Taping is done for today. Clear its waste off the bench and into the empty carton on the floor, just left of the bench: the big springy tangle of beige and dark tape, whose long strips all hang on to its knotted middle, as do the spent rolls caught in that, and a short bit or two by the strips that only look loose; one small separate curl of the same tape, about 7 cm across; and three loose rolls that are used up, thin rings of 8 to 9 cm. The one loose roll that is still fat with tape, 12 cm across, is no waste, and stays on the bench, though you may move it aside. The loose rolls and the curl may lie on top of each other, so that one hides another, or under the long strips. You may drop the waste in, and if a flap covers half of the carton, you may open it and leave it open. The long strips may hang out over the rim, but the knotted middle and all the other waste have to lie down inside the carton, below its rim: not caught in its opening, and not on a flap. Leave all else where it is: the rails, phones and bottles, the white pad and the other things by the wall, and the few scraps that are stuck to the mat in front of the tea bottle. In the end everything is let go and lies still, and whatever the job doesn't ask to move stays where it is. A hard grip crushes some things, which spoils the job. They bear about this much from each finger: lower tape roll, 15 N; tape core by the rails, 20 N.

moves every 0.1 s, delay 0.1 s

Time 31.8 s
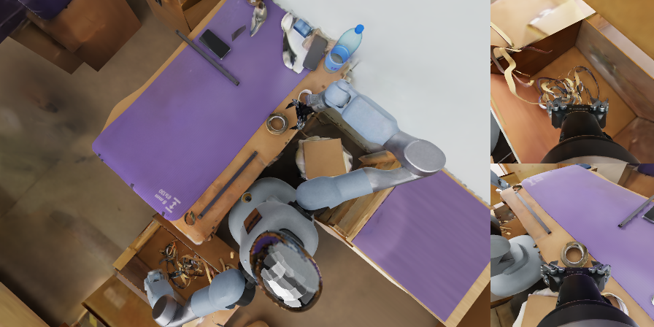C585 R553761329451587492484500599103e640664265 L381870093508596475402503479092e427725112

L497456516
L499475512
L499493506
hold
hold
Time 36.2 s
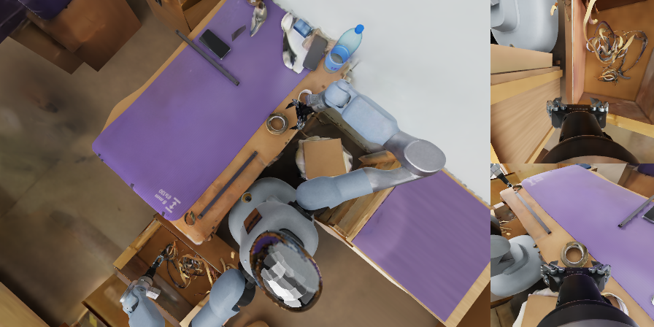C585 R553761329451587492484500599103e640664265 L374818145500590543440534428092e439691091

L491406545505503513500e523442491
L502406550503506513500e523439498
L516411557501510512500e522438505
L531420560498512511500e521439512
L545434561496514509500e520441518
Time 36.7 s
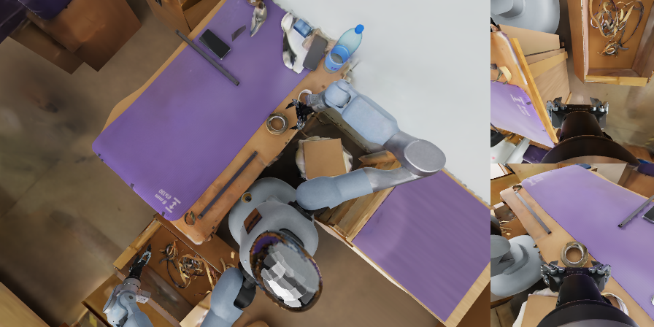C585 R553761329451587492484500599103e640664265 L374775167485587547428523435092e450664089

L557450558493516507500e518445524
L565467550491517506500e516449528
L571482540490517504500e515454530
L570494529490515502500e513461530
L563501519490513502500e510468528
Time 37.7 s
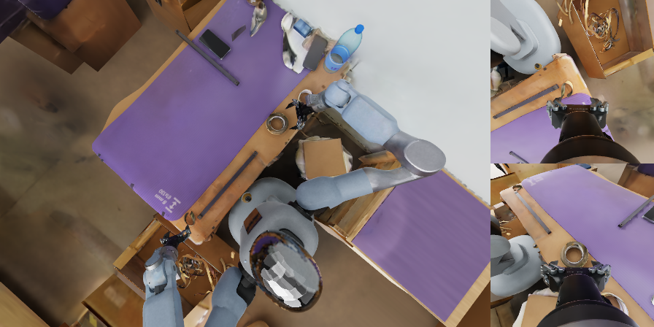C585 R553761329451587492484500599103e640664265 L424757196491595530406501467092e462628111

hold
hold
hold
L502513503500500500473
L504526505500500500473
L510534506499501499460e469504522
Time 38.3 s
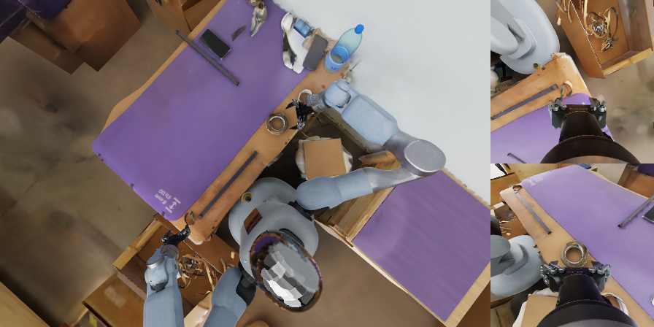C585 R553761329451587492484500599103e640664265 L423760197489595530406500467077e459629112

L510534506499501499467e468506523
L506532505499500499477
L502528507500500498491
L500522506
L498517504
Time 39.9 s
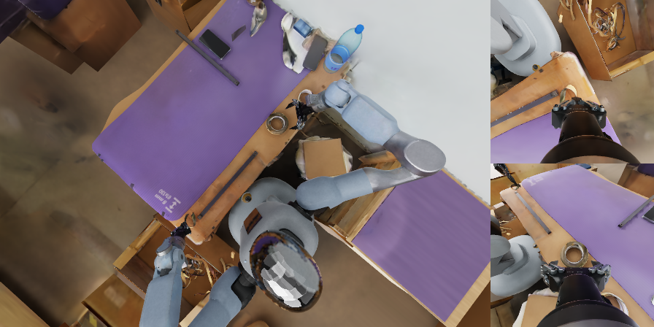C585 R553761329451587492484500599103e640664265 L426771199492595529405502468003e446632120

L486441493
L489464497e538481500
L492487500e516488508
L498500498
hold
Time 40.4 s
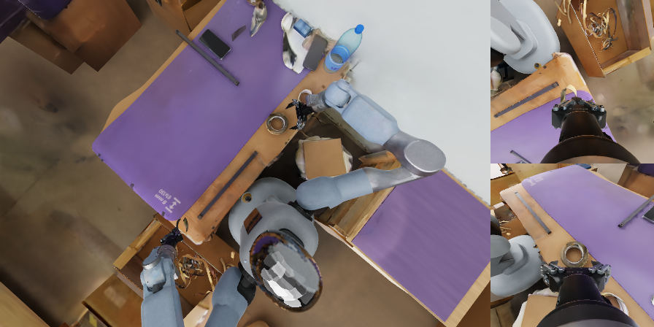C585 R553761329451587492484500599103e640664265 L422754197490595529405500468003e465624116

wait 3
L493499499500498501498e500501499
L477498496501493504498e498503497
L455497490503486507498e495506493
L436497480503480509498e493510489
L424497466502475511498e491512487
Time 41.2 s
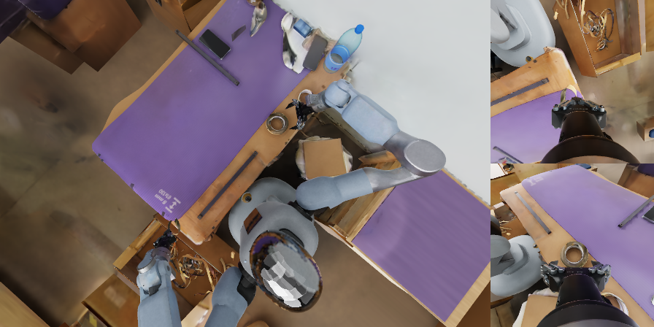C585 R553761329451587492484500599103e640664265 L405753193476593528413493451003e463626114

L419498451501472512498e491514486
L422500435499469511498e491515486
L430503422497468510498e490516486
L444505416495469509498e491516487
L459507416494471507498e492515488
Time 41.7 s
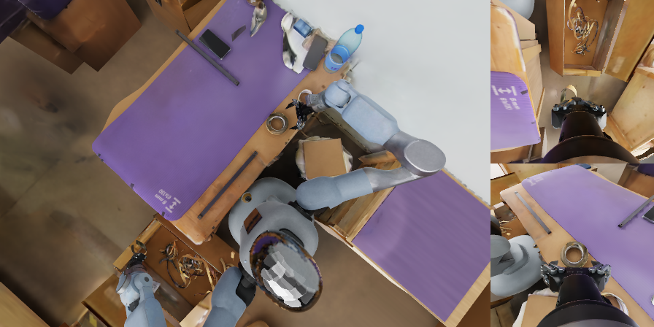C585 R553761329451587492484500599103e640664265 L368754158448585503455475414003e458632108

L473507426495476505498e493513490
L484506442496481503498e495510493
L492504464497488501498e496507495
L497502487499496500498e498503498
L500501498
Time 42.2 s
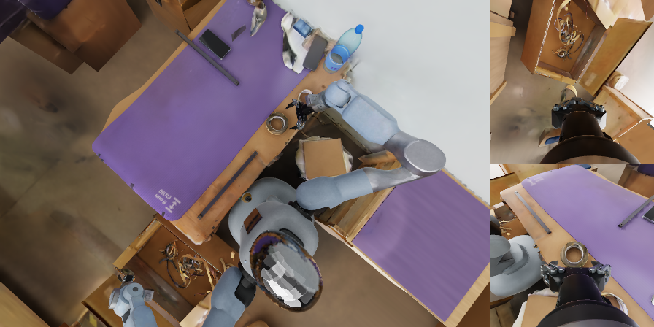C585 R553761329451587492484500599103e640664265 L359756133446582482482468407003e456637104

hold
hold
hold
L500494500500500500540
L500488500500500500540
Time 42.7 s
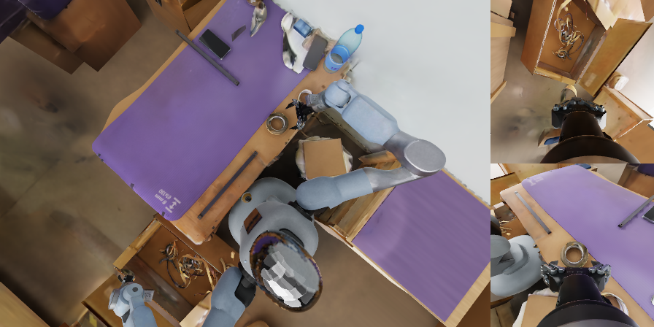C585 R553761329451587492484500599103e640664265 L360756133446582482482468407010e456637104

L499490501500500501540
L498496501500500501540
L500499501500500500540
L500499501500500500540
L500499501500500500533
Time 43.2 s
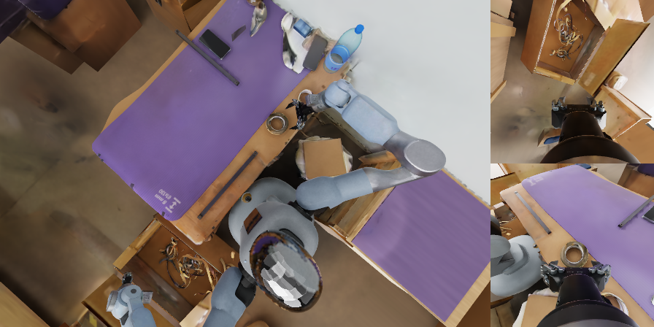C585 R553761329451587492484500599103e640664265 L360753133446582482482467407084e458636105

L500499501500500500520
L500500501500500500508
hold
hold
hold
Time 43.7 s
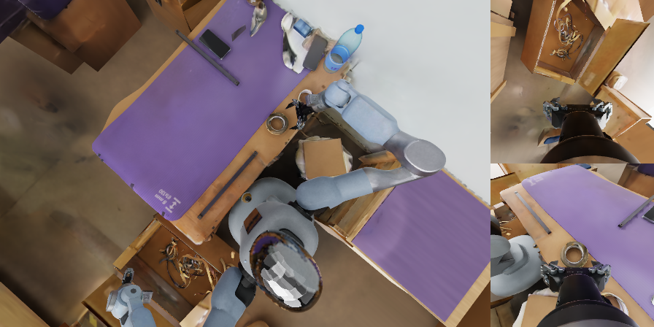C585 R553761329451587492484500599103e640664266 L360753133446582482482467407103e458635105

R492507510501500500471
R484514521502500500471
R488510515501500500479
R489509517501500500465
R485514523502500500470
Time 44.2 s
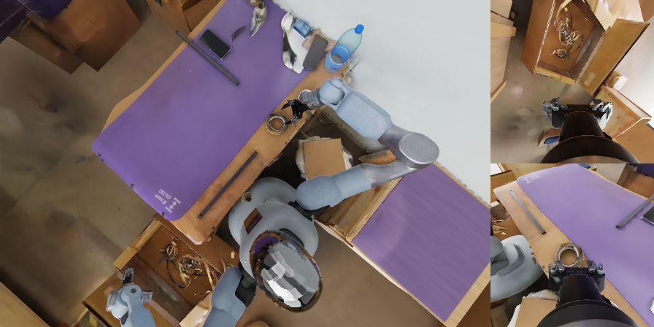C585 R548765335451587494484498599067e638668273 L360753133446582482482467407103e457635105

R488511515501500501479
R492513505500501500494
R490519501
R489520497
R492516497
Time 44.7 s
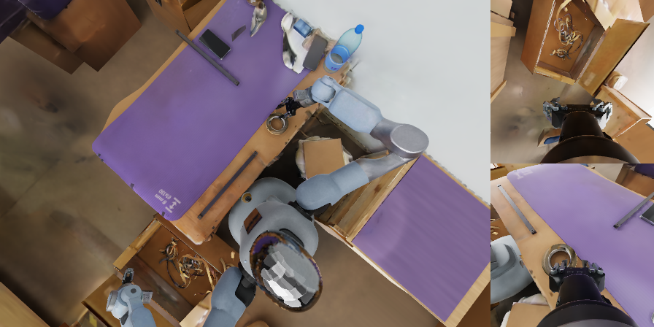C585 R543772340450587495485497599046e636672280 L360753133446582482482467407103e457635105

R496508498500500500460
R499503498500500500460
R500501499500500500465
R500501500500500500477
R500501500500500500477
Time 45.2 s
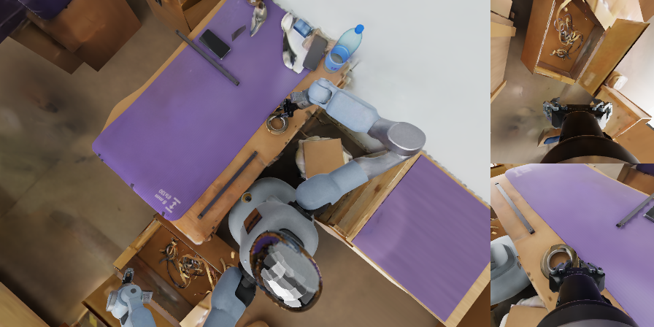C585 R541775339450587495485497599023e635674282 L360753133446582482482467407103e457635105

R500501499500500500477
R499493500
R498484501
R489481513
R481483523
R483487523
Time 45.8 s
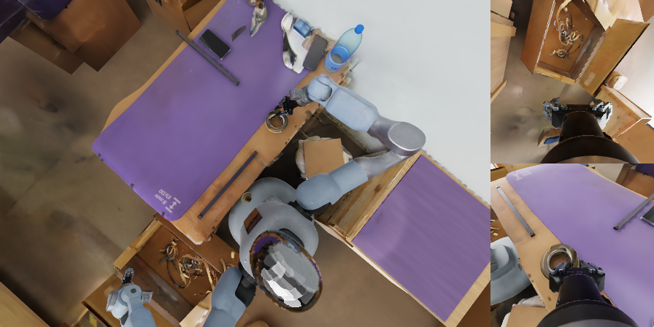C585 R539770341451587495485498599023e634675283 L360753133446582482482467407103e457635105

R483492526499500500490
R480496529
R482497526
R484499526
R481501529499501500490
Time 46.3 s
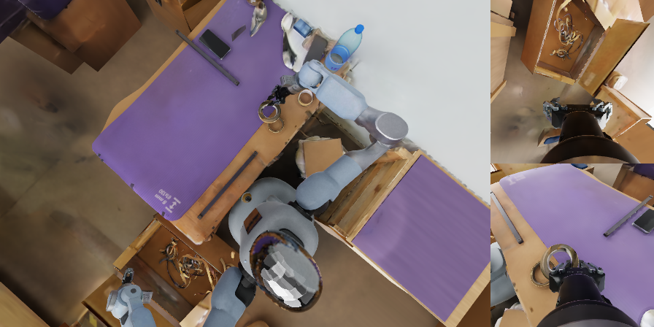C585 R530768354451587493484499599023e628686294 L360753133446582482482467407103e457635105

R481500525
R484508523
R485519521
R488519514
R495514507
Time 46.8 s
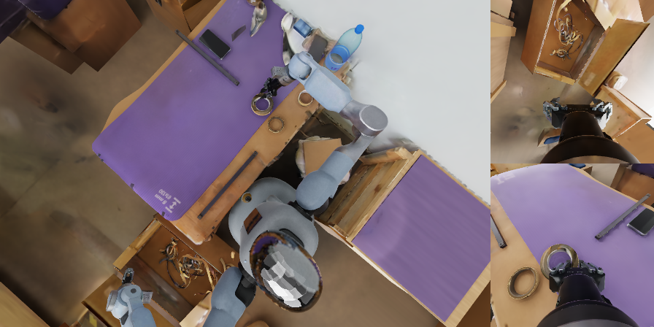C585 R521774364451587493484499599023e619696304 L360753133446582482482467407103e457635105

R500512504
R500509501
R500505500
R499501501499500501523
R500501500499500501523
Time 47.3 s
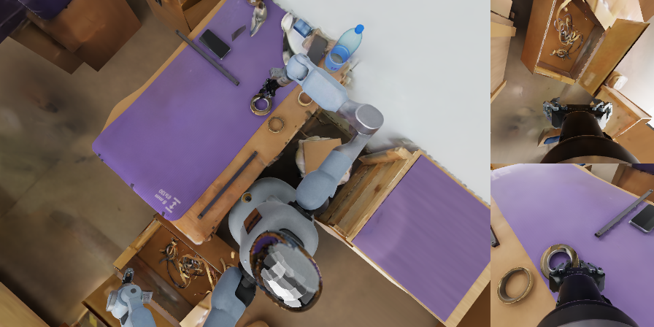C585 R520778366451587493485499599024e617698305 L360753133446582482482467407103e457635105

R500500500500500500520
R500500500500500500507
hold
hold
hold
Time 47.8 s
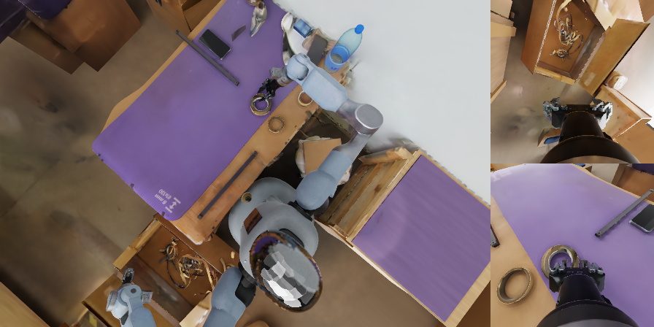C585 R520778366451587492485500599045e618698304 L360753133446582482482467407103e457635105

hold
R513480499
R525462498
R526467489501500500525
R520485475500500500525
R520495468500499499518
R513499479500499499505
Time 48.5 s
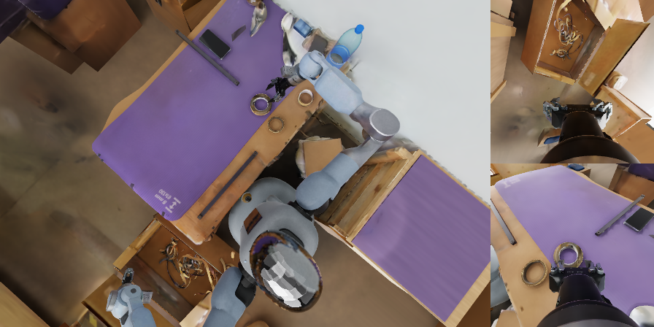C585 R532766359450587493486500599069e627687296 L360753133446582482482467407103e457635105

R512500479500499500523
R516499472500499500523
R521498468500499499516
R511500477499499499505
R512502479499499500511
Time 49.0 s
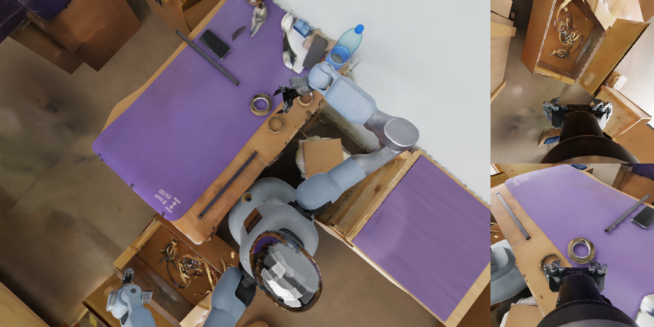C585 R540765347451587493485500599092e634677285 L360753133446582482482467407103e457635105

R518501474500500500511
R522501472500500499508
R512501478
R509502483
R510502484
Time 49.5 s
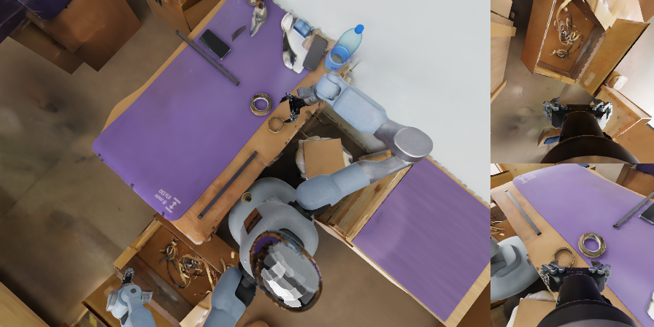C585 R548766337451587493485500599103e637670276 L360753133446582482482467407103e457635105

R511502486
R508502488
R506501490
R504501492
R504501493
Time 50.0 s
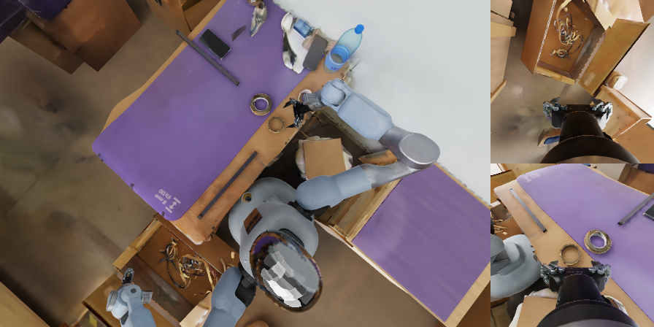C585 R552766332451587492485500599103e639666270 L360753133446582482482467407103e457635105

R504501493
R504501493
R503500493
R502500496
hold
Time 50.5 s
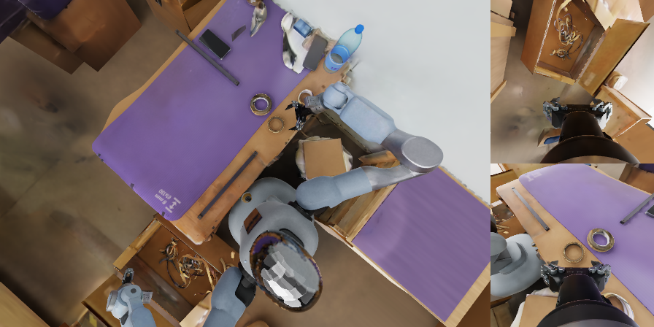C585 R554767329451587492485500599103e639665268 L360753133446582482482467407103e457635105

hold
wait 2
R488510497
R477519495
R473523491
R481523494
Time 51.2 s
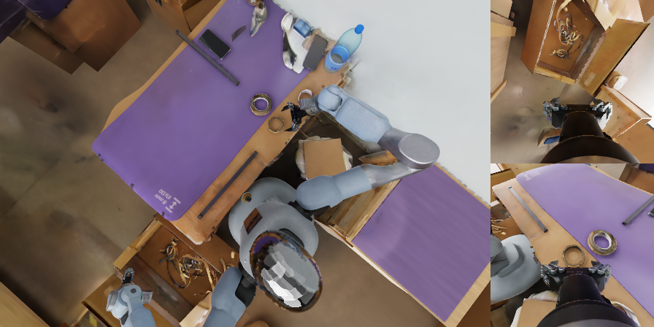C585 R547772328451587493485499599103e638667272 L360753133446582482482467407103e457635105

R486523495
R491520496
R493516496
R497509498500500500495
R500503499500500500495
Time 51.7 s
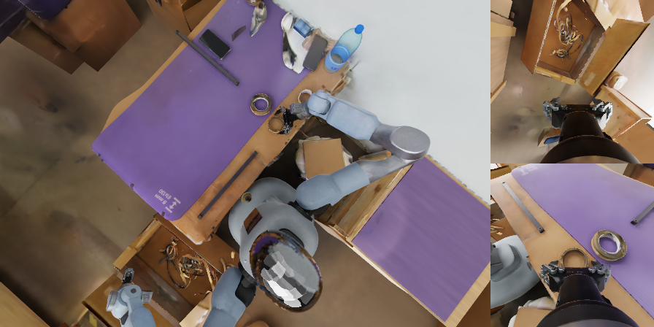C585 R542780327451587493485500599102e637671278 L360753133446582482482467407103e457635105

R501501499500500500494
R500500499500500499494
R500500499500500499494
R500500500500500500494
R501501500500500500494
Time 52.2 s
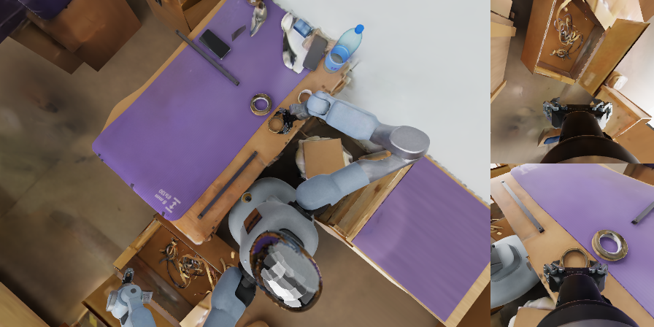C585 R542781327451587493485499599092e637671278 L360753133446582482482467407103e457635105

R501501500500500500494
R500500500500500500494
R500500501500500500494
R500500501500500500494
R501500500500500500495
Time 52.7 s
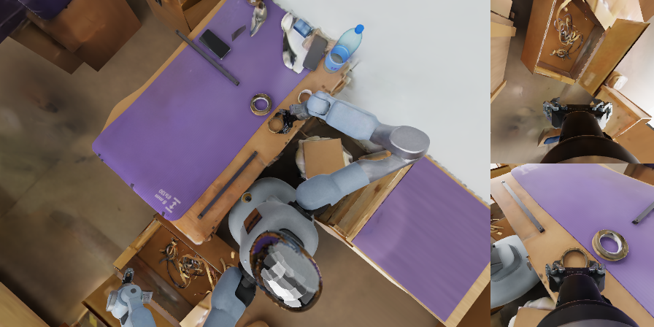C585 R542781327451587493485500599087e637671278 L360753133446582482482467407103e457635105

R500500500500500500495
R486486496500500500507
R472471492
R462472488
R463483488
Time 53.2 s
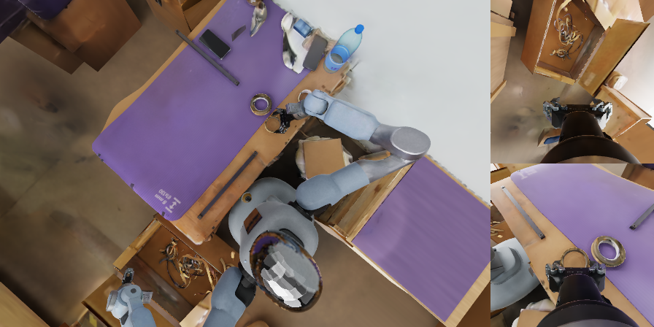C585 R535774325451587493486500599087e637672279 L360753133446582482482467407103e457635105

R468489489
R467490490
R465492490
R467492489
R467492489
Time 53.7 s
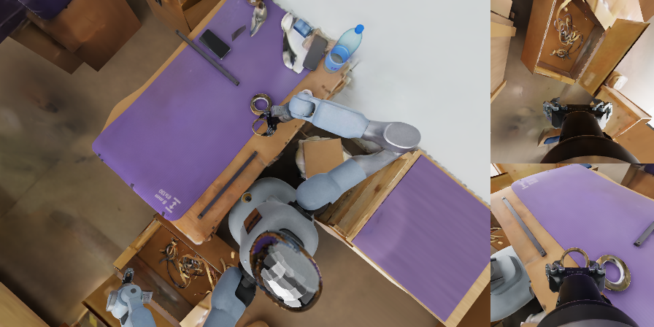C585 R519770320451587493485500599087e633679286 L360753133446582482482467407103e457635105

R467493490e485513521
R469493490e485512520
R482497493
R485497494
R485497495
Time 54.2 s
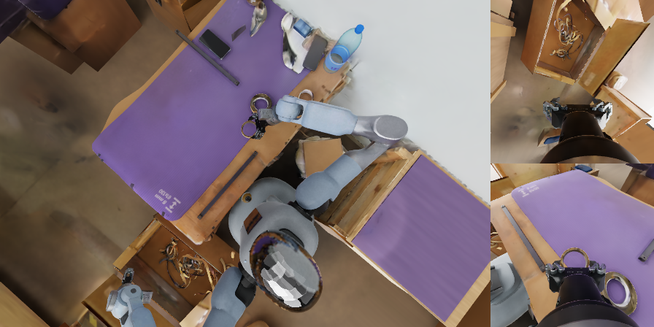C585 R505767317450587493485499599087e628684295 L360753133446582482482467407103e457635105

R486499494
R490500494
R492500495
R493499497
R494499497e491489505
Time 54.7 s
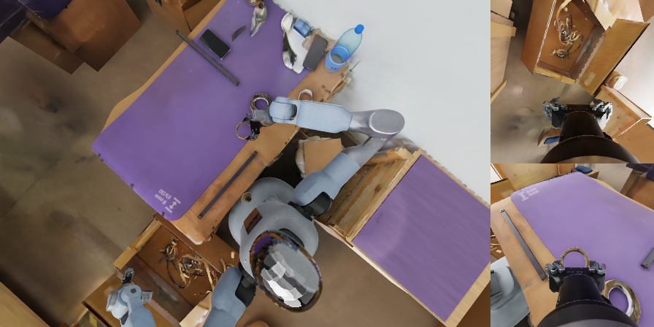C585 R499766315450587493485499599087e622680299 L360753133446582482482467407103e457635105

R494499498e491488505
R493500497
R494500498
R497500499e494489502
Re496487500
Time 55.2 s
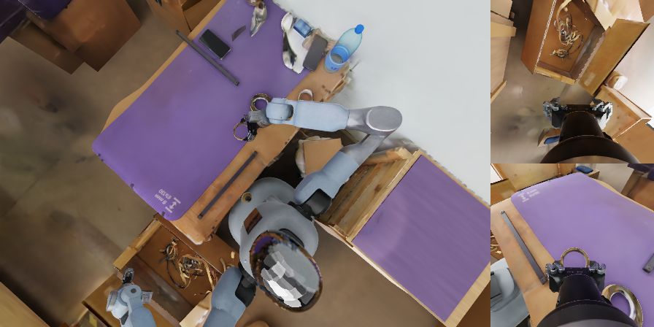C585 R496765313450587492485500599087e619678301 L360753133446582482482467407103e457635105

hold
hold
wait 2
R500514500
R500529500
R501529497e488493507
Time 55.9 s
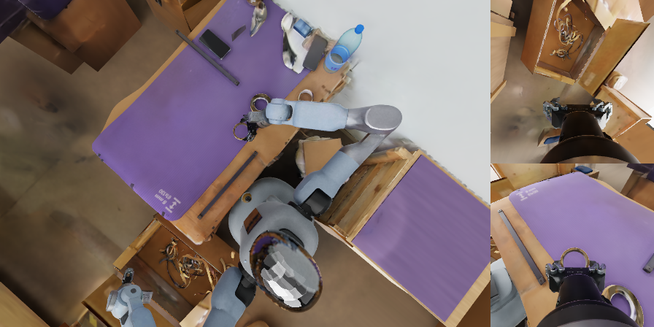C585 R496771314451587493485499599087e618676302 L360753133446582482482467407103e457635105

R501520498e484478506
R502518500
R502514499
R501508499e486481503
R500503500500500500517e487479502
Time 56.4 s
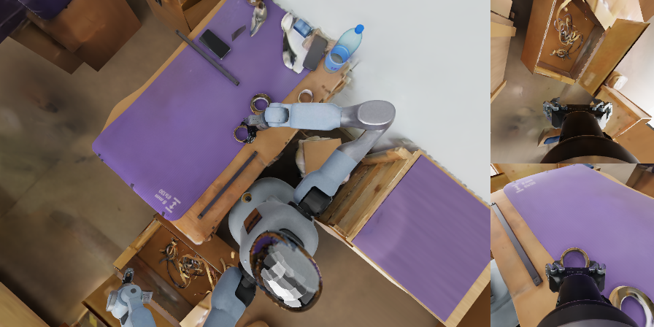C585 R495778314450586493485499599087e614673304 L360753133446582482482467407103e457635105

R503503500500500499517
R501502500499500499513
hold
hold
R501501498
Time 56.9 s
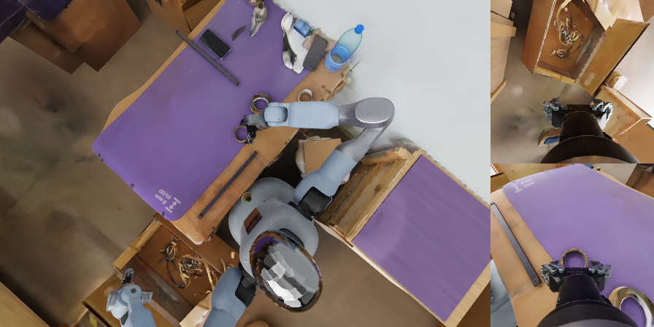C585 R496779314451587493485500599103e611666303 L360753133446582482482467407103e457635105

R501501498
R505481497
R509462495
R510452500e504449470
R515455504e500442466
R522458510
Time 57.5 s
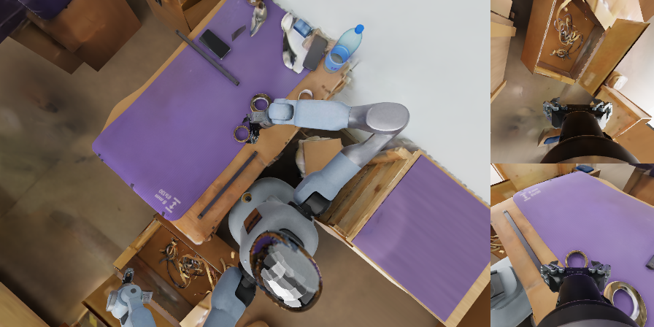C585 R501762313451587492484501599103e614655294 L360753133446582482482467407103e457635105

R522460512
R522460515
R522459516e505473465
R513475511e500482478
R504493506
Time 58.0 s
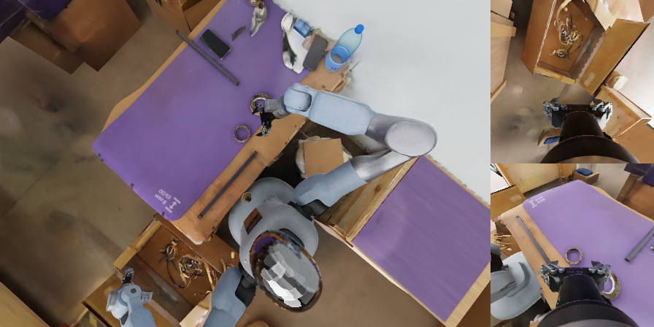C585 R512744318451587493485500599103e616640279 L360753133446582482482467407103e457635105

hold
hold
hold
R502502504500501501500e500500500
R511507517498504501500e498499501
R527514536496509501500e496498503
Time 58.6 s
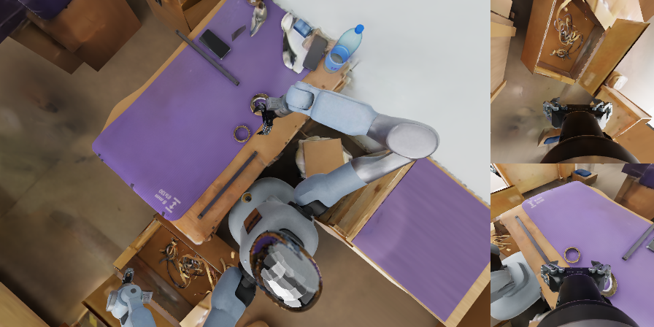C585 R513745320450586492486501599103e616639279 L360753133446582482482467407103e457635105

R546521552496513501500e494498504
R566527561496516500500e492497505
R585530564498517498500e491497506
R601529562500517495500e490497506
R611523552502516493500e490497506
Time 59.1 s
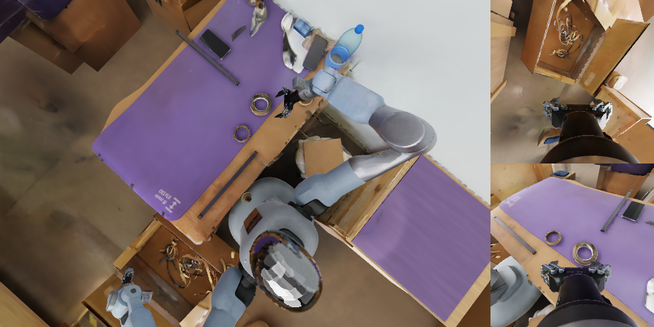C585 R548758348449586500512507599103e613638281 L360753133446582482482467407103e457635105

R612516541503513491500e491497505
R602509529503510491500e492498505
R581503519503507492500e494498504
R552499510502504495500e496499502
R521498504e498499501
